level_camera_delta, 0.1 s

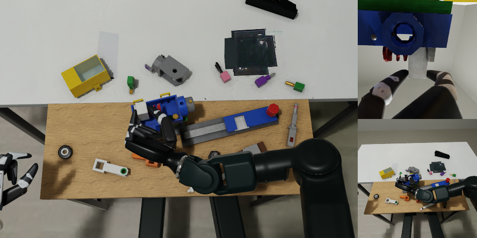R -88 841 280, -27 0 96, -96 4 -27, 24, tips 8 73 188, 23 119 186, 7 87 132, -14 98 127, -34 112 121. L -310 789 149, 83 0 56, -46 -55 70, 16, tips 11 105 179, 1 131 194, 15 94 146, 37 102 140, 57 114 131. Camera 1017, 0 96 29, 100 0 0

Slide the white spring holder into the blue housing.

R499508497499499499476i500500500 L500500500500500500504t500501499i500500500
